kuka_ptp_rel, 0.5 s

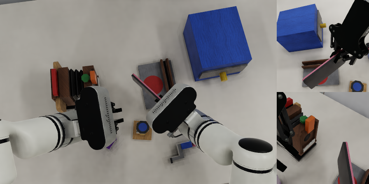R joints 36 99 -141 -120 -166 -79 224, 341 -56 152, 54 27 -80, 61 -77 15, 7. L joints -64 -60 160 115 114 28 -177, 313 50 199, 23 -50 -84, -97 -1 -26, 16. Camera 168 24 921, 26 -4 -97, -14 -99 0

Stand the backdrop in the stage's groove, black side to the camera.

R: PTP_REL {A1 -1.04, A2 8.03, A3 4.56, A4 4.34, A5 -6.02, A6 -9.68, A7 11.44}
R: GRIP(0.0)
L: PTP_REL {A1 1.84, A2 -0.66, A3 -2.62, A4 -0.08, A5 -0.68, A6 2.00, A7 2.00}
L: GRIP(15.5)
